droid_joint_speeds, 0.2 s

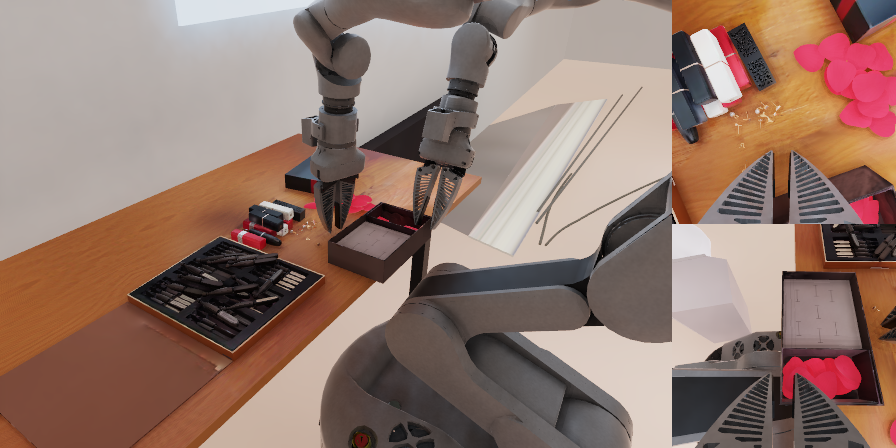R joints -3 -48 -98 -123 60 -55 18, 393 23 49, 2 42 -91, 100 -4 1, 24. L joints -7 17 113 -56 -139 65 33, 562 96 27, 5 -2 -100, -38 -93 0, 18. Camera 91 844 516, 46 -74 -49, -85 -53 0

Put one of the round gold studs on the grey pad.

[0.00, 0.00, 0.00, 0.00, 0.00, 0.00, 0.00, 0.80, -0.03, 0.13, -0.02, -0.05, 0.54, 0.18, -0.51, 0.84]
